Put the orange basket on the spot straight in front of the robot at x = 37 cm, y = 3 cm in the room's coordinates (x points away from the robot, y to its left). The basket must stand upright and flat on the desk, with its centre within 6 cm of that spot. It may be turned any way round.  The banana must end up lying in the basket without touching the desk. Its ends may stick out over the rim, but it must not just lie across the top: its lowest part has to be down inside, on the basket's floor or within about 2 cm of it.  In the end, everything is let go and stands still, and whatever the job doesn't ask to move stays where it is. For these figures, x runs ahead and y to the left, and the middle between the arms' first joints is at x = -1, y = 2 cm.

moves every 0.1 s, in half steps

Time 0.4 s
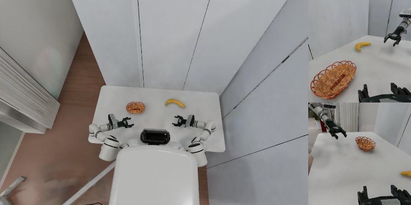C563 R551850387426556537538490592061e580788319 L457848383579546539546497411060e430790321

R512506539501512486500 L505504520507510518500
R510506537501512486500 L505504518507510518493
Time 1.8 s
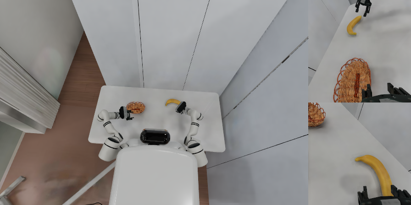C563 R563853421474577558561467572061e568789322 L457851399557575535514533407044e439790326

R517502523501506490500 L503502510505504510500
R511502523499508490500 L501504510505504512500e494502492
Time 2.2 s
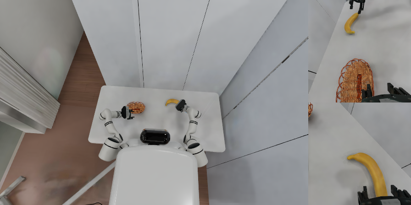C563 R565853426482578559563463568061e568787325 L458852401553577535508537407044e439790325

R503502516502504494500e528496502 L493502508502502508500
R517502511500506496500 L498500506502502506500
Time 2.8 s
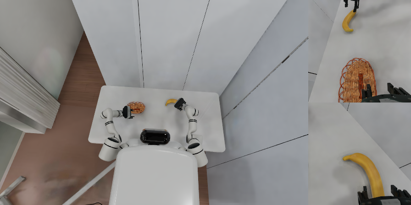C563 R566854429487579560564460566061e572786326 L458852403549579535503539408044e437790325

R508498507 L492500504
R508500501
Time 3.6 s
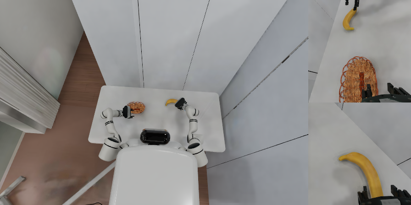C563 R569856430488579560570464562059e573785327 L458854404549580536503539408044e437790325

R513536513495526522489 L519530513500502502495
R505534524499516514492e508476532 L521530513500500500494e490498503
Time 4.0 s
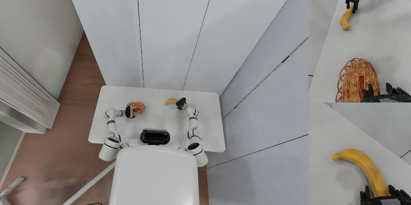C563 R570864433488580559578471555050e574780333 L462859406549580535503539408037e436790326

R498512526 L504518508
R497506518 L508510507
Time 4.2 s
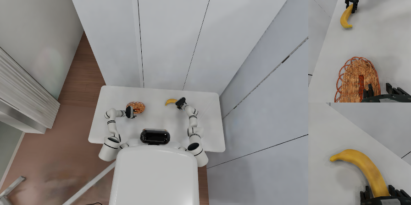C563 R569866435488580559578470555050e573777337 L462861406549580536503539408037e436790326

R497502514 L508506505
R499500508502500502474 L504502504500502500463e486496501
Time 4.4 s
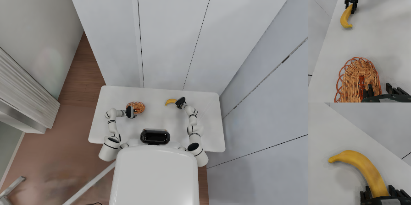C563 R569866436488579560578470555046e573776339 L463862407549580535503539408031e436789327

R498498504500500502474 L502500500500502500463e484498501
R500498502500502500483 L494498500500500500476
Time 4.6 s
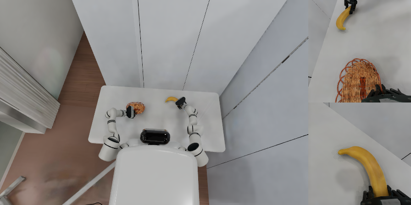C563 R569866436488579560578470555034e573775339 L464861407549580535502539408004e434789327

R500498502500500500490 L496500500
R498500500500498500491
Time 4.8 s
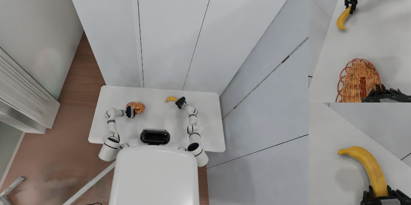C563 R569866436488579560578470555034e573775339 L463861407549579535502540408004e434789327

R498500498500502502491
hold
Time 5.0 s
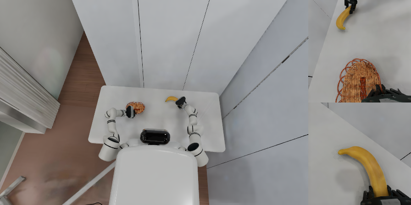C563 R569865436488579561578470554034e573776339 L463861407549579535502540408004e434789327

R500494498 L498494498
R498486496 L500486498
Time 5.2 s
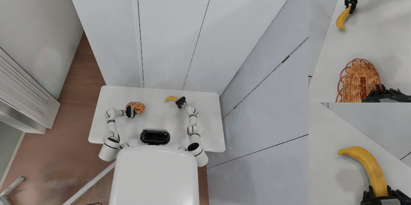C563 R569864436488579561579470554034e573777338 L463860407549580535502539408004e434789327

R500476500 L500474500
R500474496 L500468500
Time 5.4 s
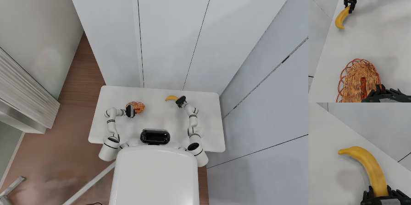C563 R569861437488579561579470554034e574778336 L463858407549580535502539408004e434789326

R500486496 L500480500e486500495
R500498496 L498494500e486500495
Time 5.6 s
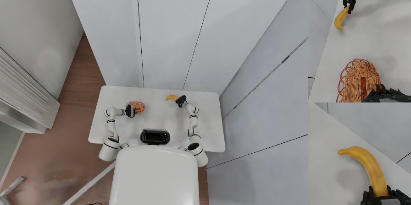C563 R569860437488579561578470554034e574779335 L464856407549580534502539408004e433789326

R500504494 L496498502
L498498504
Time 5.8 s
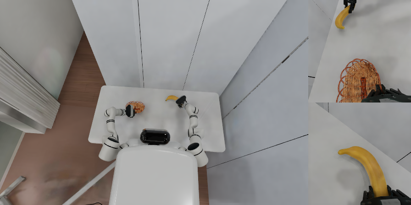C563 R569860436488579560578470555034e574779335 L463856407549580535502539408004e432789326

hold
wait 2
R490492495500498502490 L510494495
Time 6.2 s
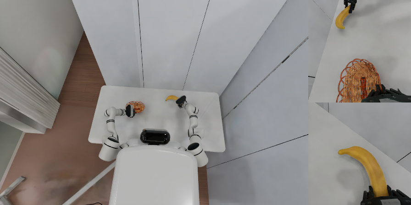C563 R569860436488579560578470555034e574779335 L463856407549580535502539408004e432789326

R481482489 L517490489500502500497
R466474474500494506490 L535488476500508500497
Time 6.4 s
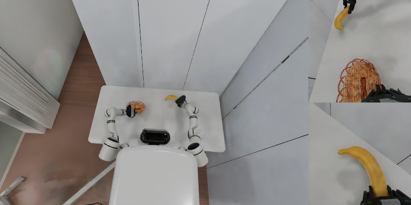C563 R566856435486578561578471555034e574781332 L465855406549580535501539408004e433790325

R455470461499490508490 L546486469502512500497
R462478462499494508490 L542488471500510500497e491506483
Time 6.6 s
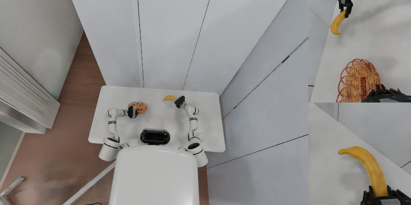C563 R562853432482578560577473558034e574784328 L470853402551580533497539408004e434791323

R458480463499494508490 L542494469500512500497e483502485
R451480459499492510490e514518465 L538492472502514500497
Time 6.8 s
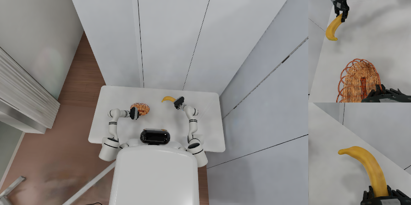C563 R557851428478577560576475560034e574786325 L474853399552580531493540408004e433791322

R449482461501492510490e518514467 L538492474502514500497
R457486459501492510490 L546494469502516498497
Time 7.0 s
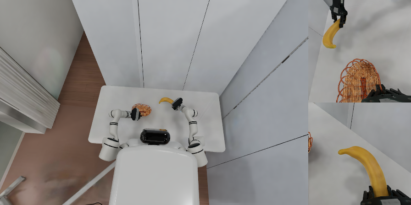C563 R552849424473576559575478562034e576788322 L478852397553580528488540409004e433791321

R453488457501492512490 L550498467502518498497e488500493
R447492457499492512490 L548498467500516498497e480498495
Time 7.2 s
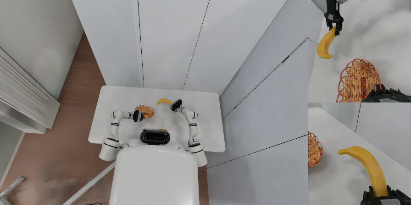C563 R547847420469575559574480564034e575789318 L484852393556579524482540410004e432791320

R445494457499492512490 L540498473502516500497
R443494457501490512490e518508469 L540502473504516502497
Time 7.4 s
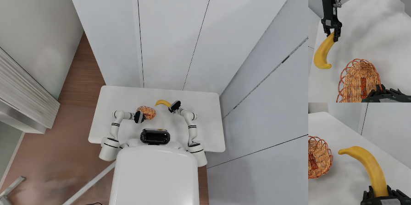C563 R541846416464573557572483567034e575791315 L487852390557579522477541412004e432791320

R445496457501490512490e526504470 L546502471502516500497
R458494463501492510490 L546510471502514498497e488496501
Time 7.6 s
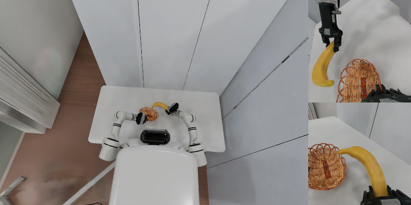C563 R535846411459572556570486570034e577791312 L493853387558579519472542413004e432792320

R458492465503494510490 L544514471502514500497e482494503
R449492461501492510490 L535514476502512500497
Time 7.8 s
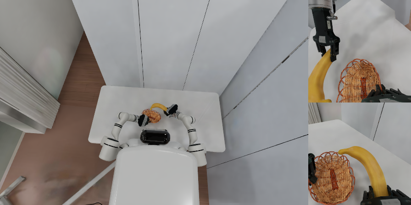C563 R532845409456570556569487571034e577792310 L496854384559579517469542415004e431791320

R468496476501496508490e523496487 L519508489502506500497
R477498481500496506490e534492494 L519510489
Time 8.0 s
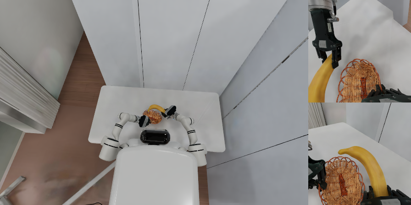C563 R526845405452569554568490573034e578792308 L498856383559579516467542416004e431791320

R487496487 L519514491500502500497e484494507
R483496487500498504490 L519516489500504498497e479492511
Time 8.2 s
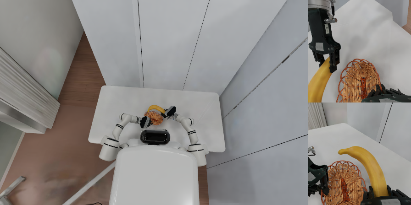C563 R525845403451568554567490573034e580792307 L501857381560579515466542416004e430791320

R479496485500496504490e518496495 L508510498
R485498487500498504490e526492498 L506508500
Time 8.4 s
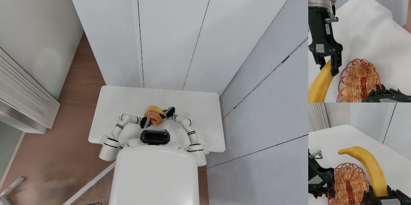C563 R522844401449567553566492575034e581791307 L501858381560579515465542416004e429791320

R496496494 L510508495500502500497
R498496498502500502490 L510506495e487492511
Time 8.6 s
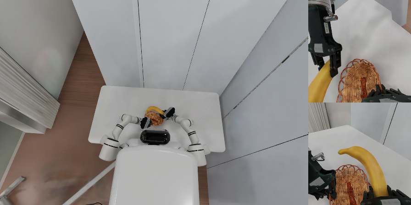C563 R522844401448567553566491575034e583791307 L502860380560579514465542416004e429790320

R492498495 L510504495e481490513
R492498493500498502490e518492503 L504502502
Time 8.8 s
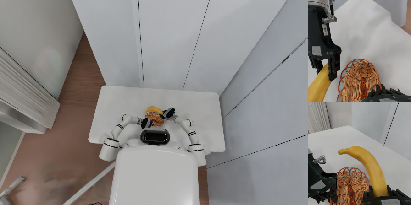C563 R521844400447566553566492575034e583791306 L503860379560579514465542417004e427790321

R490498495e520490505 L504504502
R498496500502498502490 L506504498500502500497
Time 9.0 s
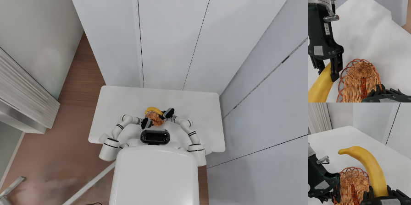C563 R520844399447566553565492575034e585790307 L503861379560579514464542417004e427789322

R498496502 L506502498e493494508
L506498500e490494507
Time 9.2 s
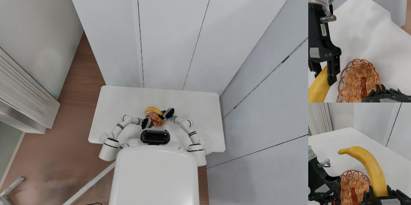C563 R519843400446565553565492576034e585790307 L504861379560579514464542417004e427789322

R504502500 L500496504
L498498504
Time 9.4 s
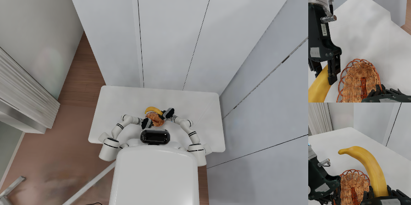C563 R519844399446565553565492576034e585790307 L504861379560579514464542417004e426789323

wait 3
R498506498 L500498502502500500522
R494510494 L500498502502500500522
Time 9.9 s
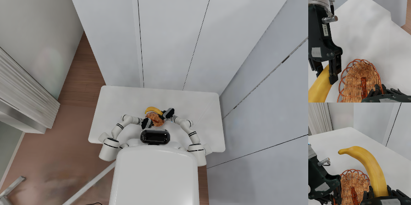C563 R519844399446565553565492576034e585790306 L504861379560578514464542417014e426789323

R483522487 L494490498500500500519
R477530483 L486482497500500500505
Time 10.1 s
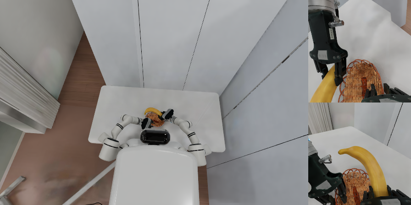C563 R517847398446565553565492576034e584791305 L504859379560578514464543417025e425788322

R475536482500500502490e495504490 L470464494500500500505e460484501
R477534485e501500492 L457450493e450480497
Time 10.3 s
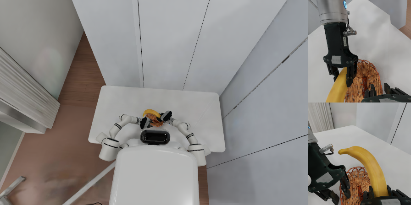C563 R514850396445565553564493576034e583791304 L501855378561578514464543417028e422787322

R492524493 L462464494
R494520496 L462466496
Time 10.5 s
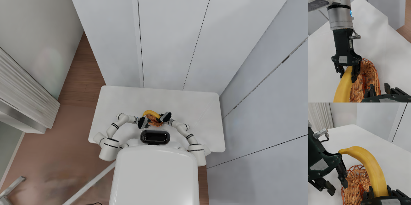C563 R514853395445565553565493576034e583791304 L497851378561578514464543417029e418786322

R490520495 L464460496
R490520493 L464460502
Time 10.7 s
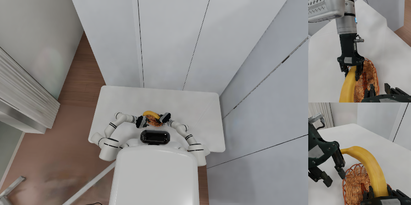C563 R513854394445565553565493576034e582792304 L495847378561578514464543417029e415784321

R492516495502500502490e510496503 L470470498
R494512496e514494507 L476476498
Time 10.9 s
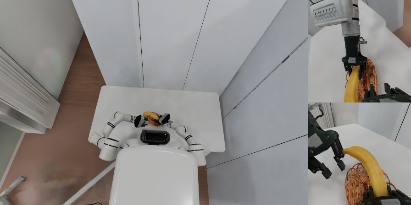C563 R511857393445564553565493576034e583792304 L491844378561578514464543417029e413783321

R500512500 L480480497
R496512502 L484484499
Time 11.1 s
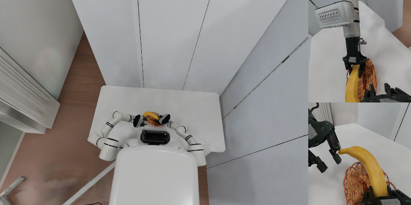C563 R512858393445564554565492576034e583791304 L489842378561578514464543417029e411782321

R492514497 L488488499
R494510498 L490490499
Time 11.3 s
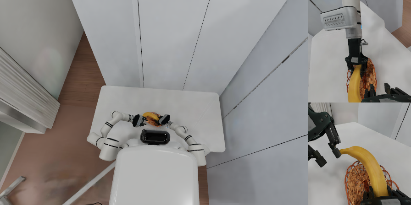C563 R511859393445564553565492576034e583791304 L488841378561578514464543417029e410781321

R492508499e507496510 L490490499
R494508498e509494511 L492490501
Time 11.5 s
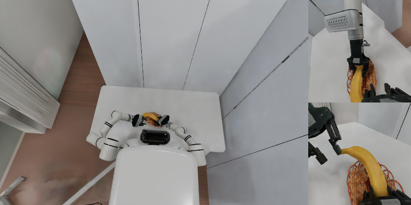C563 R510860392445564553565493576034e583791305 L488840378561578514464543417029e410781321

R500506502 L492492499
R500508502 L492492499
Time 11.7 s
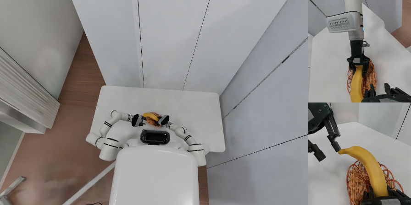C563 R510861392445564553565492576034e584791305 L487839378561578514464543417029e409780321

R498506498 L494494500
L496498500
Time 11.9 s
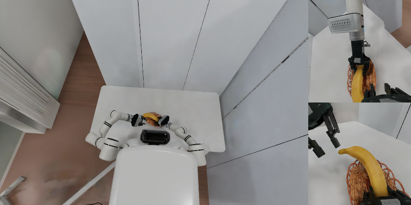C563 R510862392445564553565492576034e584791305 L486838378560578514464543417029e409780321

hold
hold
hold
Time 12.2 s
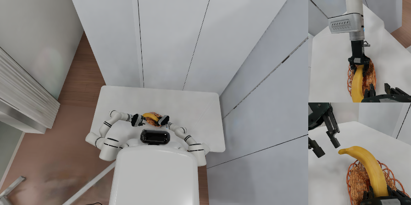C563 R510861392445564553565492576034e584791305 L486838378560578514464543417029e409780321

R498500502500500500515
R498500500500500500515
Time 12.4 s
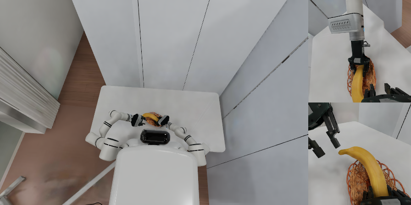C563 R510861392445564553565492576040e584791305 L486838378560578514464543417029e409780321

R498500500500500500512
hold
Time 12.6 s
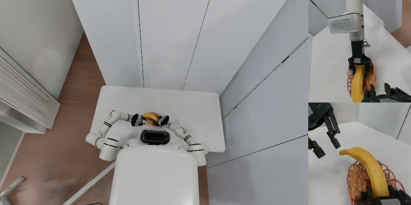C563 R510861392445564553565492576047e583791305 L486838378560578514464543417029e409780321

hold
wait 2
R508494496
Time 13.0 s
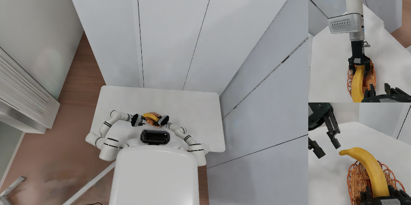C563 R510861392445564553565493576047e584791305 L486838378560578514464543417029e409780321

R513486489
R527470478
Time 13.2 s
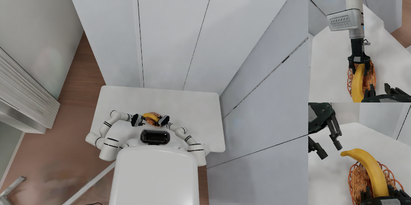C563 R511859391444564553565493576047e585791303 L486838378560578514464543417029e409780321

R536458470
R534446468
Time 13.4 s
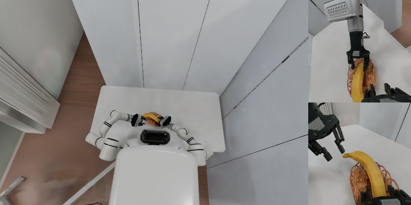C563 R513853388444564553565493576047e588790299 L486838378560578514464543417029e409780321

R530442470
R521450479
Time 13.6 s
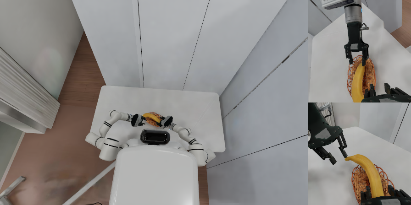C563 R515847385444564554565493576047e590789296 L486838378560578514464543417029e409780321

R517464485
R509484491
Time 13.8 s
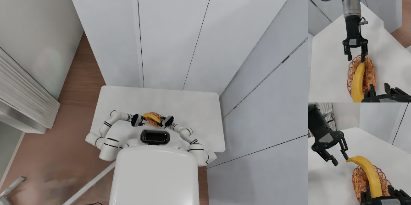C563 R516844384445564553565493576047e591789294 L486838378560578514464543417029e409780321

R504496498
R504502498
